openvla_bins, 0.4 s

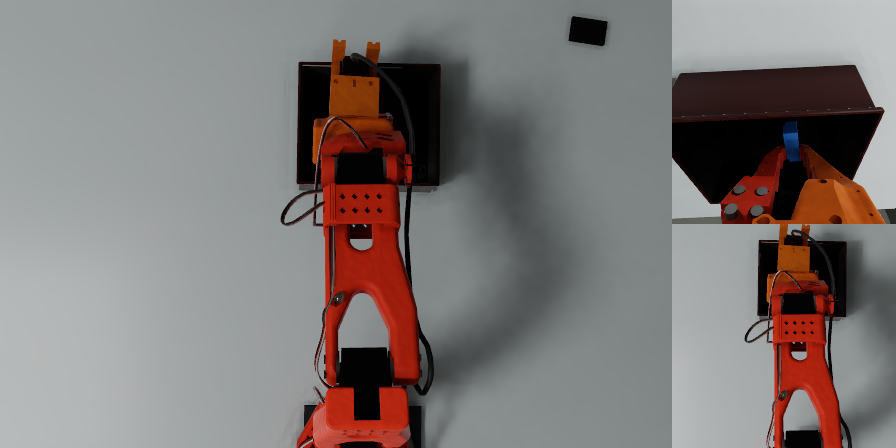R 21 -94 571, -1 -37 93, -100 -6 -3, 11. Camera 604, 1 -3 -100

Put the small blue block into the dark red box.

129 128 134 127 128 129 0
